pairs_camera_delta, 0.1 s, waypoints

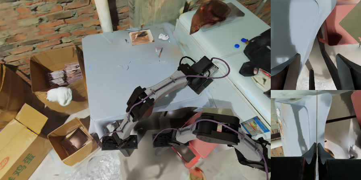R 491 208 814, 28 -48 83, 14 88 46, 2. L 335 -18 849, 57 12 81, 53 70 -47, 61. Camera 1639, -2 -48 -88

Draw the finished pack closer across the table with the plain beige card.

R: position x=-12 y=-74 z=-30 rotation rx=+4.8 ry=-6.0 rz=+3.0 grip=-1 | L: position x=-126 y=-68 z=-30 rotation rx=+0.8 ry=-12.0 rz=-10.2 grip=+8
